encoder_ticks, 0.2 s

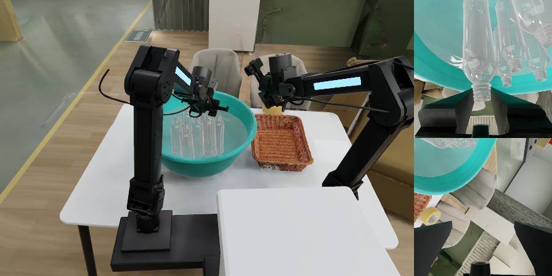R joints 27 81 50 7 10 66, 407 -81 389, 88 25 -39, 21 54 82, 86. L joints -22 105 64 -5 3 3, 441 66 257, 62 -30 -73, 44 90 0, 22. Camera -466 128 847, 78 -5 -62, -5 -100 1
2350,2965,2620,2131,2163,2797,86,1801,3243,2775,1994,2077,2082,22

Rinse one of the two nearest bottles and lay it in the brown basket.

2361,2985,2635,2128,2155,2828,86,1808,3203,2803,1934,2082,2067,0
